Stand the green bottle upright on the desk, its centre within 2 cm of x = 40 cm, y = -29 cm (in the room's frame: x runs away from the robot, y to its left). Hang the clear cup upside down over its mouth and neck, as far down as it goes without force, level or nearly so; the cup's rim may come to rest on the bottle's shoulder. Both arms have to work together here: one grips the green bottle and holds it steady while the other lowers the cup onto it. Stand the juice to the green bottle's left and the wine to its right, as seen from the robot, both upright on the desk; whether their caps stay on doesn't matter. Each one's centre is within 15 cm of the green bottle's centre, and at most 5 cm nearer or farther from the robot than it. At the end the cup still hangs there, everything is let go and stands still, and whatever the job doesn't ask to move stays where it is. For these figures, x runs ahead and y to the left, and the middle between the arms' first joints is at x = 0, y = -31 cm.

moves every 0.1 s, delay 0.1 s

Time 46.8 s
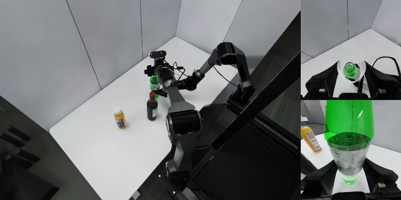C557 R503701403404526507508500600060 L507662404485563576598500519062

L497511502
L497510501
L497510500
L497507500
L497505500
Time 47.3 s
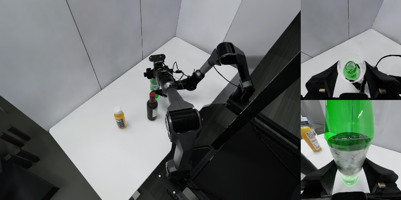C557 R503701403404526507508500600060 L506666405485562577598500520062

L498503500
L498503500
L498502499
L498502499
L498502499
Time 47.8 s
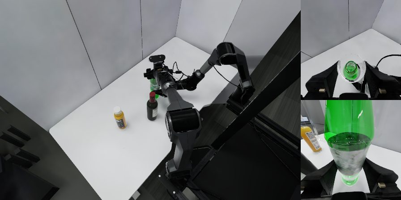C557 R503701403404526507508500600060 L506666405484562577598500520062

L498501500
hold
hold
hold
L500499500500501500526
